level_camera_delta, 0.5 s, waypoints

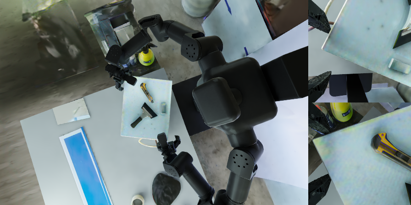R -187 1176 245, 16 99 -7, -46 1 -89, 95. L 99 1168 -139, 6 93 35, 92 -19 34, 94. Camera 1345, 0 100 9, 100 0 0

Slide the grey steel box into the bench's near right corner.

R490498492499492501499 L529495525507506495499
